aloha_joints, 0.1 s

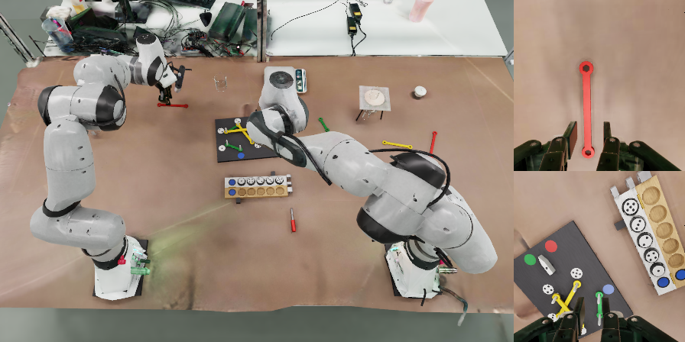R joints 107 40 -65 -105 46 126 139, 405 15 193, 11 13 -99, -91 41 -4, 23. L joints -9 40 0 -95 3 136 82, 683 425 54, 1 2 -100, -100 6 -1, 32. Camera -300 28 1286, 45 0 -89, 0 -100 0
[-0.160, 0.702, -0.008, -1.654, 0.052, 2.379, 1.435, 0.37, 1.872, 0.697, -1.137, -1.826, 0.810, 2.205, 2.434, 0.26]

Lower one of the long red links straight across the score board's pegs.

[-0.156, 0.728, -0.013, -1.616, 0.032, 2.367, 1.442, 0.37, 1.872, 0.697, -1.137, -1.826, 0.810, 2.205, 2.434, 0.26]
